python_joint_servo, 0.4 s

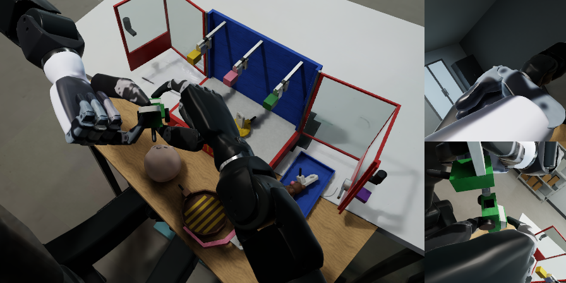R joints -74 -61 62 -24 46 -4 0, 354 -36 368, -43 82 -37, 64 57 51, 32, tips -22 104 165, -24 155 181, -27 98 112, -47 103 114, -63 103 107. L joints -98 47 -72 -27 122 6 24, 309 -87 453, 65 -74 17, -59 -63 -51, 6, tips 47 116 156, 48 149 159, 42 111 102, 62 113 95, 78 117 89. Camera 156 -340 821, 40 37 -84, 68 -74 0
right.servo_j([-1.283, -1.067, 1.081, -0.423, 0.802, -0.077, 0.003])
right.gripper.move(0.032)
right.move_thumb(-0.022, 0.104, 0.165)
right.move_index(-0.024, 0.155, 0.181)
right.move_middle(-0.027, 0.098, 0.112)
right.move_ring(-0.047, 0.103, 0.114)
right.move_little(-0.063, 0.103, 0.107)
left.servo_j([-1.710, 0.824, -1.248, -0.473, 2.135, 0.105, 0.417])
left.gripper.move(0.006)
left.move_thumb(0.047, 0.116, 0.156)
left.move_index(0.048, 0.149, 0.159)
left.move_middle(0.042, 0.111, 0.102)
left.move_ring(0.062, 0.113, 0.095)
left.move_little(0.078, 0.117, 0.089)

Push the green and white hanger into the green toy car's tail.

right.gripper.move(0.000)
right.move_thumb(-0.022, 0.103, 0.165)
left.servo_j([-1.670, 0.828, -1.232, -0.472, 2.152, 0.097, 0.435])
left.gripper.move(0.000)
